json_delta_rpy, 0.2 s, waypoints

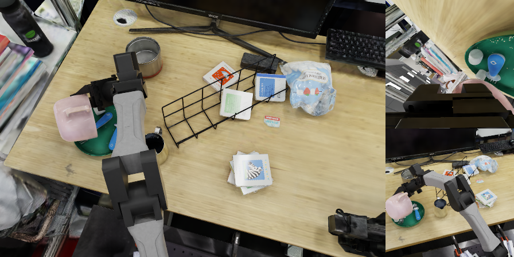R 431 406 130, -5 90 -43, -68 -35 -64, 10. Camera 151 -7 753, 40 11 -91, 26 -97 0

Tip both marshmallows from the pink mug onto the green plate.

{"arm": {"position": {"x": 5.0, "y": -11.1, "z": -8.0}, "rotation": {"roll": 1.4, "pitch": 13.3, "yaw": 0.2}, "grip": 0.00}}
